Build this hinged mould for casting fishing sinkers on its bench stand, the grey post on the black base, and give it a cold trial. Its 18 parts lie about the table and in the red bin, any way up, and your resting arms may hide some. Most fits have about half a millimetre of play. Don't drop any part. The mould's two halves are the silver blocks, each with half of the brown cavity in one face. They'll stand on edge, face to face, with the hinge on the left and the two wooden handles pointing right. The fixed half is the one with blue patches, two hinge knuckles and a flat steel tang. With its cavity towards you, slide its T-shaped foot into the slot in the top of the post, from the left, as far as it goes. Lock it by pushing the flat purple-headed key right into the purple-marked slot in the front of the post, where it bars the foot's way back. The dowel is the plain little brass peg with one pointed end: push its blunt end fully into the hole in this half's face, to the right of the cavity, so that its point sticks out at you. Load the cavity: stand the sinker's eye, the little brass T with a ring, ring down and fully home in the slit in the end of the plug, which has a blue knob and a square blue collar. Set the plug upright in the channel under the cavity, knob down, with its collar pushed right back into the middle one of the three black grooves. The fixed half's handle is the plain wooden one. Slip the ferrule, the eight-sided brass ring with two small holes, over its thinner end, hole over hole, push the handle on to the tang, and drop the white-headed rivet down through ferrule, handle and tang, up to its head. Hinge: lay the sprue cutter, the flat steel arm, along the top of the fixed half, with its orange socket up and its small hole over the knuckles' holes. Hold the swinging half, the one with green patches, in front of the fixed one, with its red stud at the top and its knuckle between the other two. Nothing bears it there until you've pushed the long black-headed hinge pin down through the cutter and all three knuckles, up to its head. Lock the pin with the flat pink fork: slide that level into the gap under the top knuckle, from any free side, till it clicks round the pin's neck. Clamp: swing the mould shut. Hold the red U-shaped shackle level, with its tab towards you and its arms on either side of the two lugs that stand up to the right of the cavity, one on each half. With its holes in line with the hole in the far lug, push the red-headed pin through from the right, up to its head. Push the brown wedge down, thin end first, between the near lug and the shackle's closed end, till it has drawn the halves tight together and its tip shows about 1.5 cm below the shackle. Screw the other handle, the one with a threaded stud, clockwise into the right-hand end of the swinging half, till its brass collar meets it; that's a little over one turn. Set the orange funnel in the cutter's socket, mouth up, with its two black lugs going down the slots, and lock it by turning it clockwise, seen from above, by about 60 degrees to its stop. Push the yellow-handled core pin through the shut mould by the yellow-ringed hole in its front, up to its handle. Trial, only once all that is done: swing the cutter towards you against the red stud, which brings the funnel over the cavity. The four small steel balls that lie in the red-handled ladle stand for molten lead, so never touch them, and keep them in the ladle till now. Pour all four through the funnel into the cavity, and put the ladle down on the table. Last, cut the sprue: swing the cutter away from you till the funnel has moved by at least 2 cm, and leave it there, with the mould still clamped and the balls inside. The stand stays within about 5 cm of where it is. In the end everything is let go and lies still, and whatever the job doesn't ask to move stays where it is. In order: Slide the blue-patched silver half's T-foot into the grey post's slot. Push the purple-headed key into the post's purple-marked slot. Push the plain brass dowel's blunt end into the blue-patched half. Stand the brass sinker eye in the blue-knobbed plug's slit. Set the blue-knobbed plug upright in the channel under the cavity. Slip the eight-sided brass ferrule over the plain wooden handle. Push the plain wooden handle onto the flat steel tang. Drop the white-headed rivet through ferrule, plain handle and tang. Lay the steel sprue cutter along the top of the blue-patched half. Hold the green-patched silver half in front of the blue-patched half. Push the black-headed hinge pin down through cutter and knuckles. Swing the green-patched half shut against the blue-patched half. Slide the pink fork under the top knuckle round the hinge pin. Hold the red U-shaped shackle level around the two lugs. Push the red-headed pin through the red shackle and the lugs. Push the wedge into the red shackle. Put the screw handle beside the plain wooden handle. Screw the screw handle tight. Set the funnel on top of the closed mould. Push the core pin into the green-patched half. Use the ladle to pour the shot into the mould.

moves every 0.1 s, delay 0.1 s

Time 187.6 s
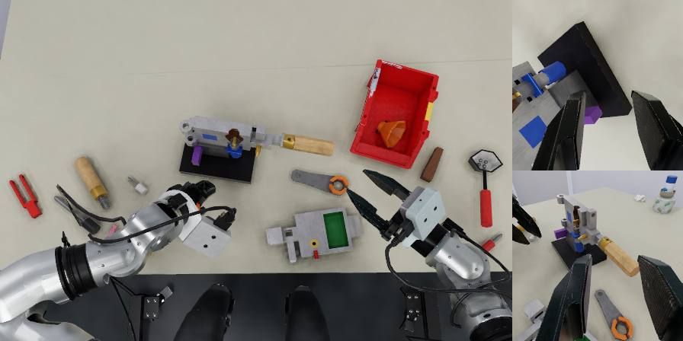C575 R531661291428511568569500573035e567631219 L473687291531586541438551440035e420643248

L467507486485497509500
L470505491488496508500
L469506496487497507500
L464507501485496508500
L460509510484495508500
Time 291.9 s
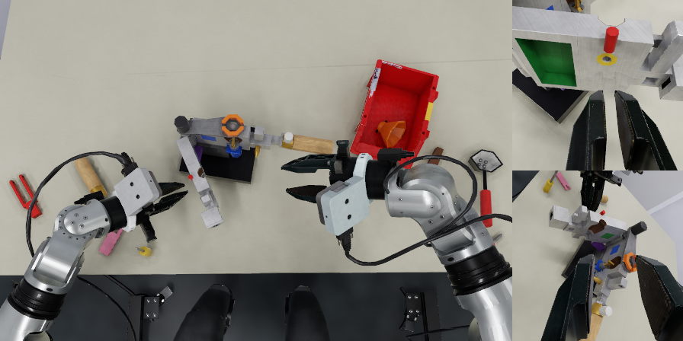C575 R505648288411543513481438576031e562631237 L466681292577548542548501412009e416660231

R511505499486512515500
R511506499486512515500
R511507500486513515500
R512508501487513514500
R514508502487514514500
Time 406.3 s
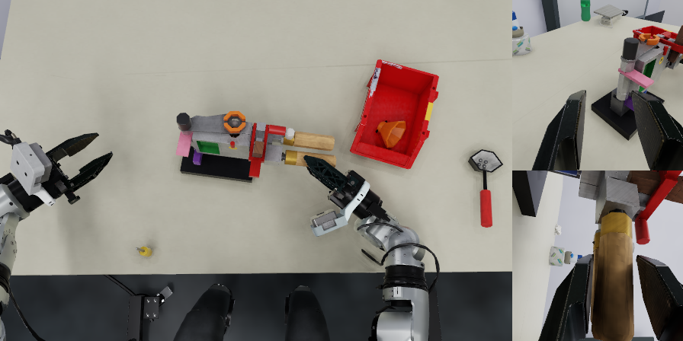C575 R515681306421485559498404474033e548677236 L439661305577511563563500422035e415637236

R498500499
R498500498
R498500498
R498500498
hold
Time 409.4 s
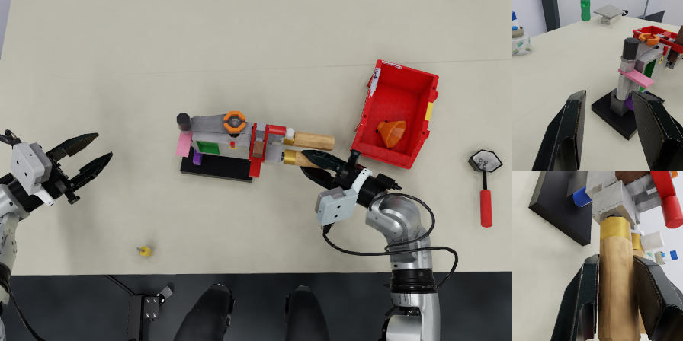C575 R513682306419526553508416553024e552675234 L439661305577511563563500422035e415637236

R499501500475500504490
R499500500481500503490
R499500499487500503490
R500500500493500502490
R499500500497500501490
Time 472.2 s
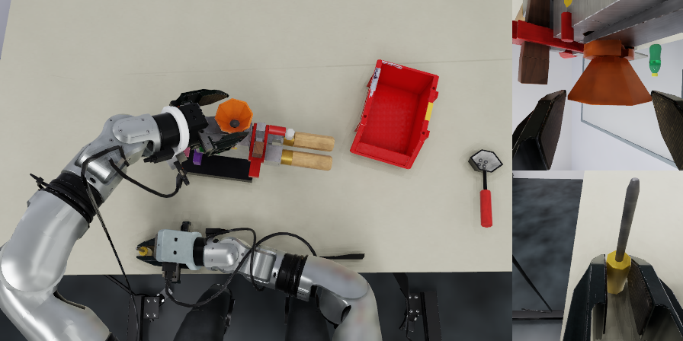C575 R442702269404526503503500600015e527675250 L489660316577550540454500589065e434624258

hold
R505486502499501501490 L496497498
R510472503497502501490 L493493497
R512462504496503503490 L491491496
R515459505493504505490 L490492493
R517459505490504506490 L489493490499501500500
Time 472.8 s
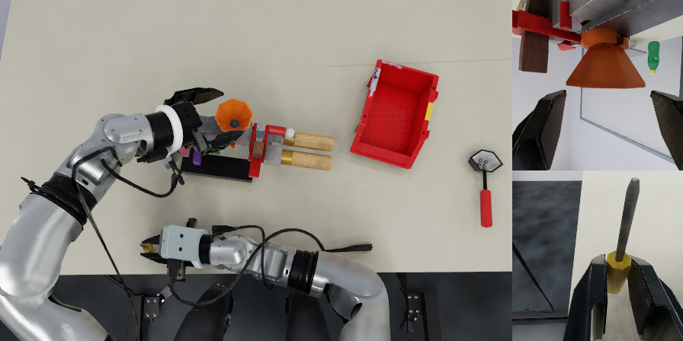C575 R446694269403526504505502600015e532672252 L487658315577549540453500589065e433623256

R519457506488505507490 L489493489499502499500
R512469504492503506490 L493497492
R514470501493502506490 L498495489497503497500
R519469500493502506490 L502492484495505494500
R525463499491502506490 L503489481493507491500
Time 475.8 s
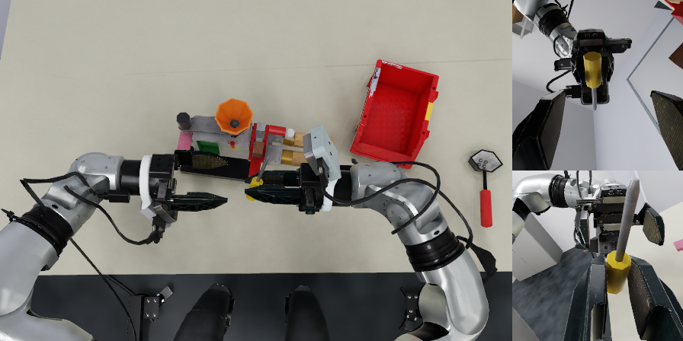C575 R491651286400500504504550587015e557650247 L486652287600507497499547588065e424630251

R503496503 L501500493498502495500
R502497502 L501499496499501497500
R501498501 L500498497
L500499498
L500499498
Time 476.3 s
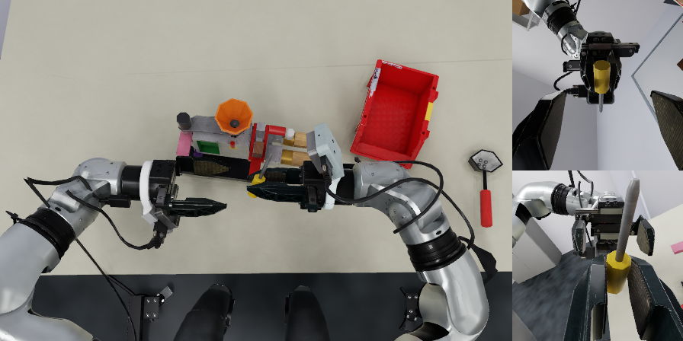C575 R491650287400499505504549587015e557650247 L486652285600502495503548587065e424631251

hold
hold
hold
hold
hold
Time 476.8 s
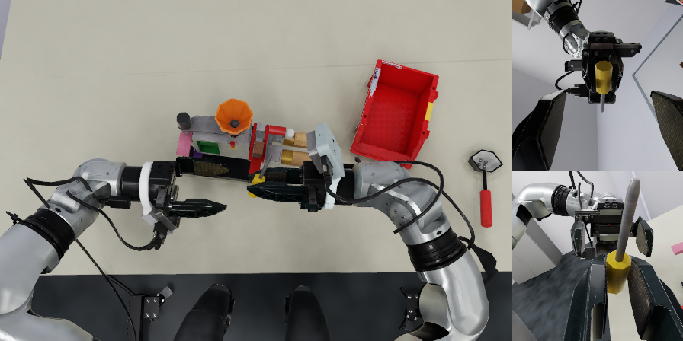C575 R492649287400499505504549587015e557650246 L486652285600501495504549587065e424631251

L508500499499501501463
L515500498499501501463
L518500498499501502476
L517499499500501501494
L513499500
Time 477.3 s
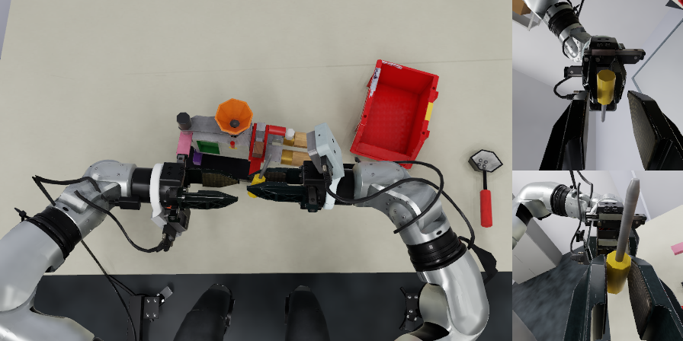C575 R491649287400499505504549587015e557650246 L489652284600502494504550586029e424631251

L511499500
L510499500
L510499500
L510498500
L509498500
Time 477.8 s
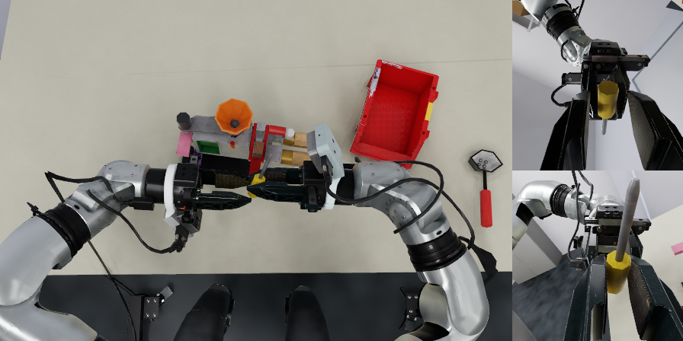C575 R491649287400499505504549587015e557650246 L494652284600502494504551586028e426631253

L506498500
L504498500
L502498500
L502498500
L502499500
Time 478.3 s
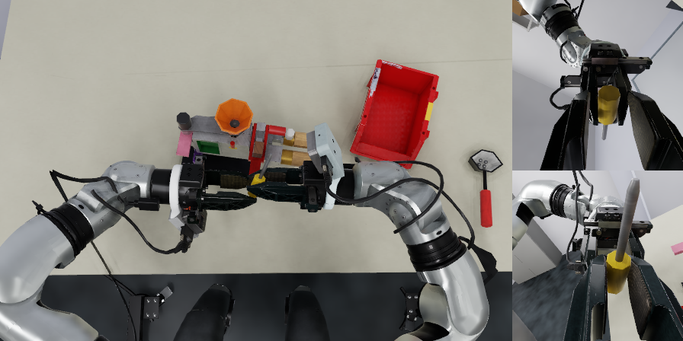C575 R491649287400499505504549587015e557650246 L496652284600502494504551586028e426631254

L502499501
hold
hold
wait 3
L500500500500501500478
L500500500500501500478
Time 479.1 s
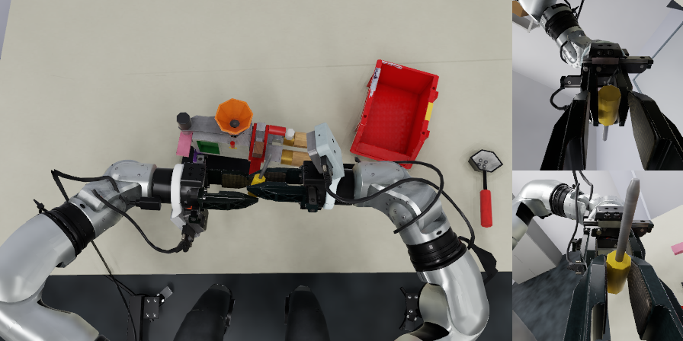C575 R491649287400499505504549587015e557650246 L496652284600502494504550587028e427631254

L500500499500501500489
L500500499500500500491
L500500499500500500491
L500500499500500500491
hold
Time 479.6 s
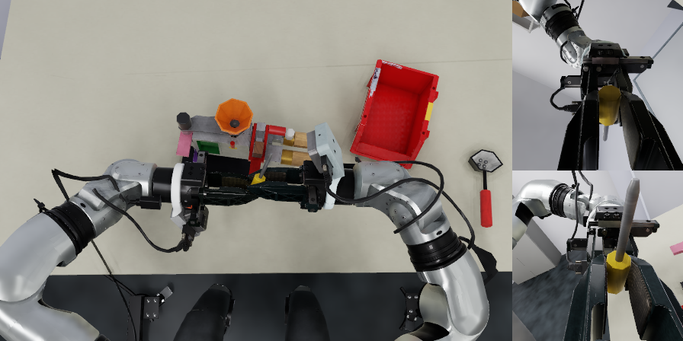C575 R492649287400499506504549587015e557650246 L496652284600502493505550587015e427631254

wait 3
R500500500500500500514
R500500500500500500512
R500500500500500499509
hold
hold
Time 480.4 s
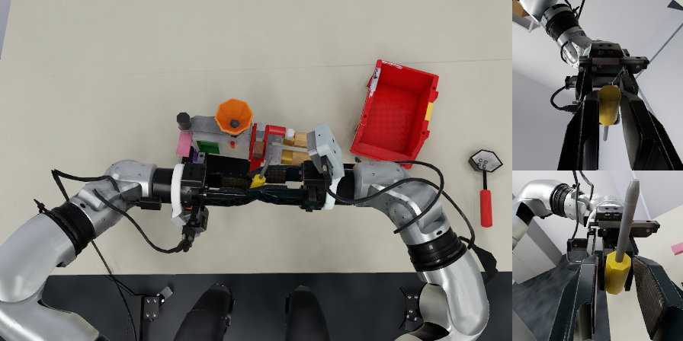C575 R491649287400499505504549587026e557650246 L497652284600502493505550587015e427631254

hold
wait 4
R507500500500500500506 L485501500
R514500501500500500506 L470502500500501500490
R515500501 L466504500
R518500504507501499500 L480510498498503501490
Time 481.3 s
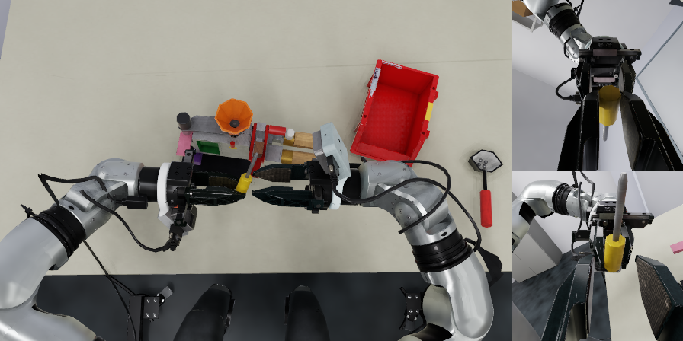C575 R493649286400499505504549587031e558649246 L492651284600501493505548587015e425631252

R520498505514501498500 L493513496497504500490
R517495507520501496500 L498516498498502500490
R511495506522500496500 L499516500
R506496505523498495500 L500523504500497500490
R504495504524498495500 L502530506500495500490
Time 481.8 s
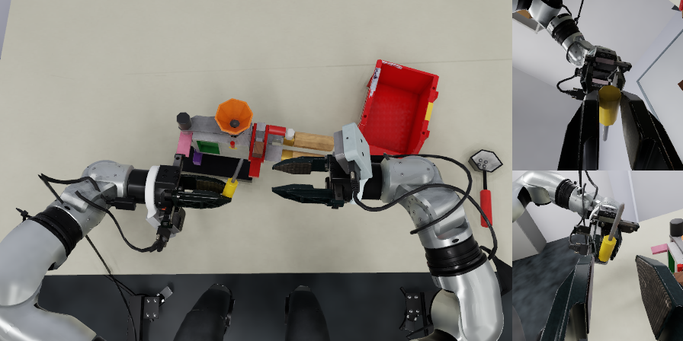C575 R500647288400503505506532594031e560647244 L487656283599501490508550586015e424633252

R503496503520498494500 L512534506500496500490
R502497501518498495500 L521532504
R501497500516497495500 L527531502
R500497500518496495500 L517520502
R500498499520496494500 L507509501
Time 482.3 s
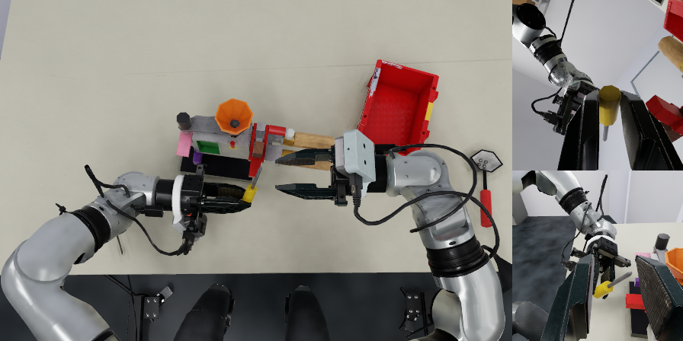C575 R501645289400509503503504600031e560647244 L494669284600500493506551586015e429641258

R500499499522495493500 L500502502
R499499498523495492500
R499500499522495492500
R499501498522495491500
R500503499522496491500
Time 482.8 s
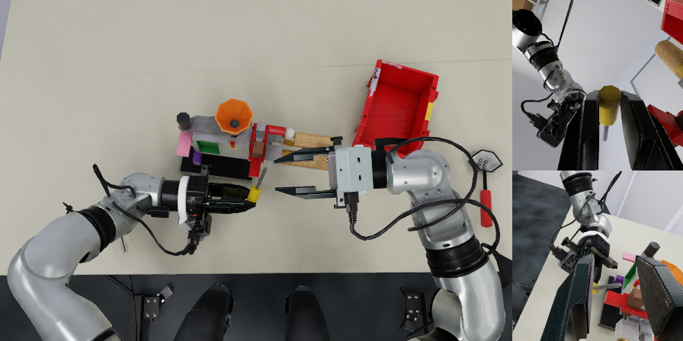C575 R501644288402521500494472596031e560646244 L496671284600501494505550587015e430643259

R500504500522496491500
R500504501522496491500
R501506502522497490500
R500506502522497490500
R500506503522497490500
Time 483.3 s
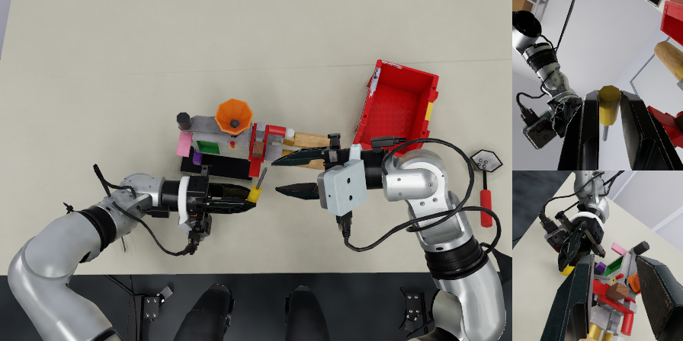C575 R500646288406534502482446582031e560645244 L496671284600501494505550587015e430643259

R501506504522498490500
R501506504522498491500
R501505504522498491500
R500506504522497491500
R501507504522497491500
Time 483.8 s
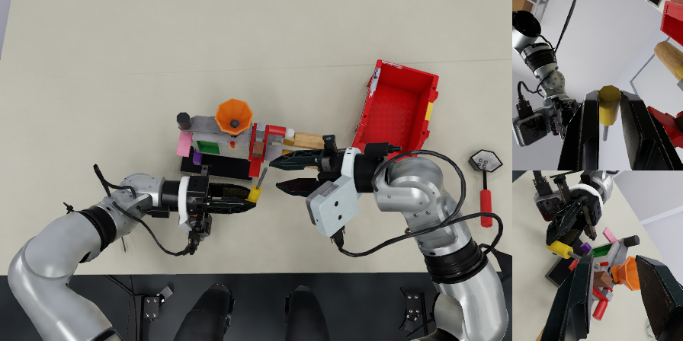C575 R500647290411545511470426561031e560645244 L496671284600501494505550587015e430643259

R501508504522497491500
R501508503522497491500
R500507503522497491500
R500506502522497492500
R500506501521497492500e504498494
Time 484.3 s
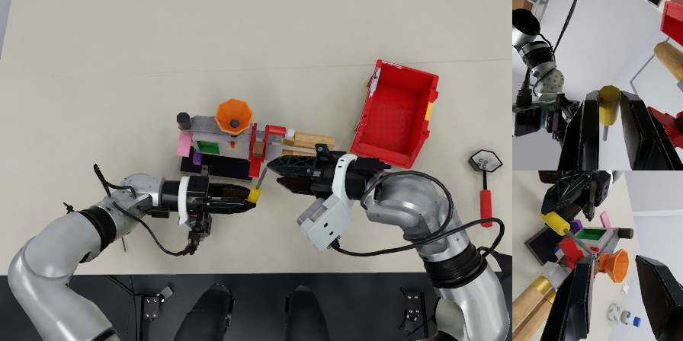C575 R500649291417551523457416533031e561646243 L496671284600501494505550587015e430643259

R500507500521496492500e504498494
R499508500521495492500
R498511498521494492500
R499510498521494492500
R499509496521493491500
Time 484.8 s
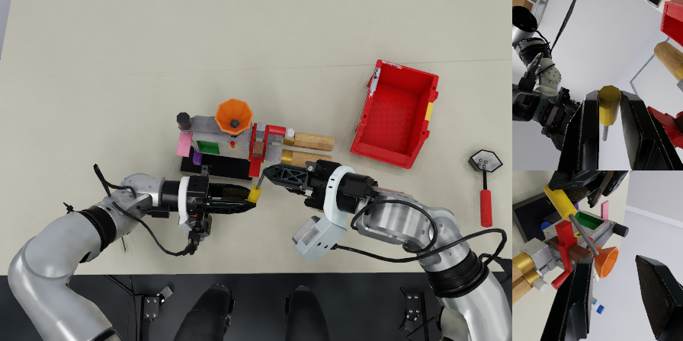C575 R499651291421552532447415506031e562646241 L496671284600501494505550587015e430643259

R499510495520493491500
R500512494519492490500
R500514494519491489500
R501515493518491489500
R502516493515492489500
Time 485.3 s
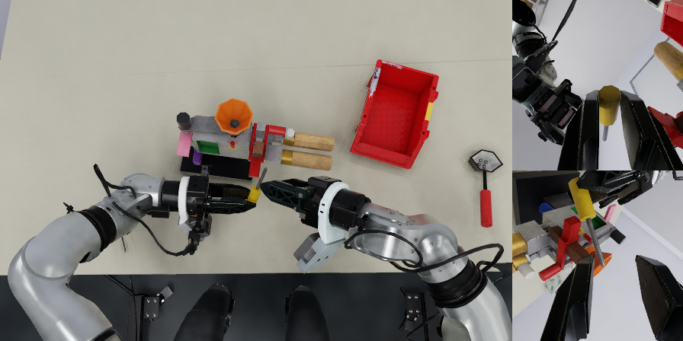C575 R499656288424553538436428472031e563648238 L496671284600501494505550587015e430643259

R502513495511494491500
R502511497508495493500
R503511497506496494500
R503512497506497494500
R503511497505497494500
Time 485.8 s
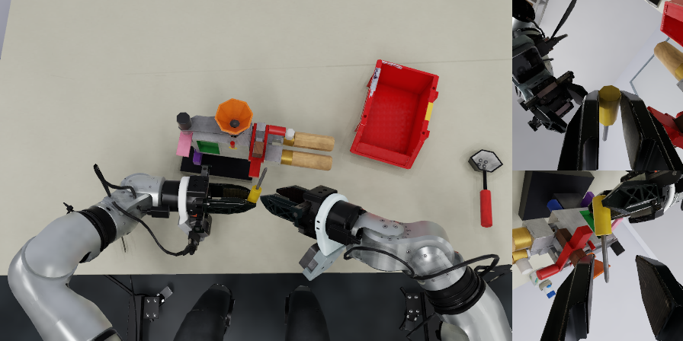C575 R499659286427556540432441457031e563650237 L496671284600501494505550587015e430643259

R503511497505497494500
R503509498504498496500
R502507499502499498500
R501504500
R501503500
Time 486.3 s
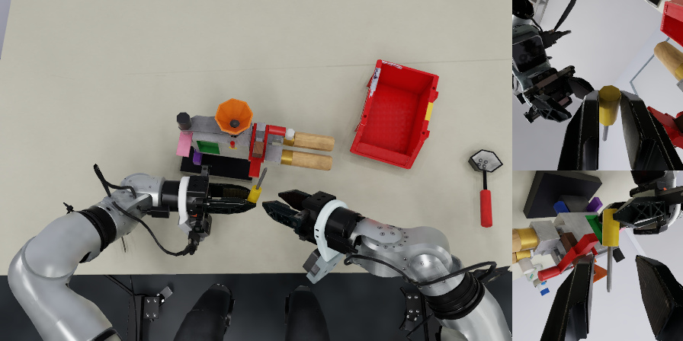C575 R500662284429558541430449451031e564651236 L496671284600501494505550587015e430643259

R501503500
R501503501
R501503501
R501502500
hold
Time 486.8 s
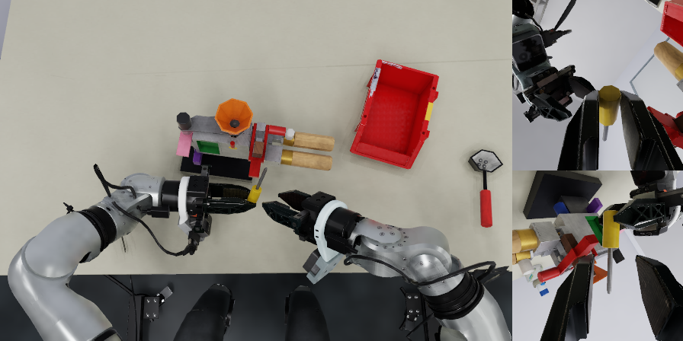C575 R500663284429558541430449450031e564651236 L496671284600501494505550587015e430643259

hold
hold
hold
R494504504
R490507507500500499500
R488510509
